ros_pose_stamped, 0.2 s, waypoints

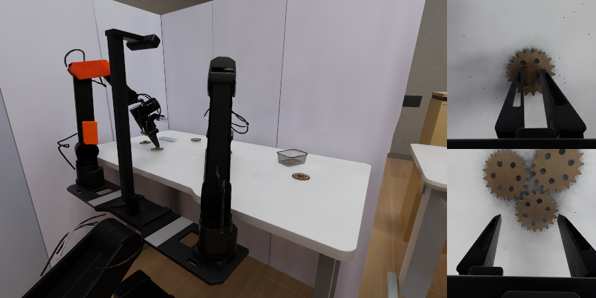R 353 -75 45, 24 27 -93, 56 -82 -9, 67. L 280 246 27, 37 -15 -92, -25 -97 6, 19. Camera -358 -608 306, 78 56 -28, 58 -81 0
right_pose: {position: {x: 0.3527, y: -0.0748, z: 0.0448}, orientation: {x: -0.942, y: -0.280, z: -0.158, w: 0.096}}
right_gripper: {position: 0.0674}
left_pose: {position: {x: 0.2797, y: 0.2465, z: 0.0270}, orientation: {x: 0.972, y: -0.120, z: 0.195, w: 0.053}}
left_gripper: {position: 0.0191}

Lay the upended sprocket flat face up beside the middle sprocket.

right_pose: {position: {x: 0.3585, y: -0.0613, z: 0.0680}, orientation: {x: -0.948, y: -0.178, z: -0.154, w: 0.215}}
right_gripper: {position: 0.0734}
left_pose: {position: {x: 0.3038, y: 0.2182, z: 0.0573}, orientation: {x: 0.966, y: -0.056, z: 0.189, w: 0.168}}
left_gripper: {position: 0.0000}
